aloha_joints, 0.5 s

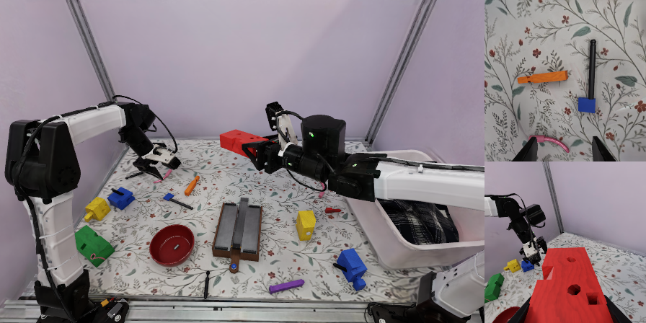R joints 55 86 65 10 7 12, 293 -12 314, 67 72 -17, 70 -69 -17, 60. L joints -7 116 100 -68 19 107, 402 288 121, 6 -33 -94, -89 41 -20, 50. Camera -172 9 649, 77 2 -64, 2 -100 -1
[-0.126, 2.032, 1.753, -1.194, 0.331, 1.859, 0.53, 0.957, 1.496, 1.127, 0.175, 0.131, 0.208, 0.63]

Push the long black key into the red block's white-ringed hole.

[-0.119, 2.233, 1.950, -1.395, 0.241, 1.863, 0.52, 0.955, 1.489, 1.142, 0.187, 0.139, 0.204, 0.21]
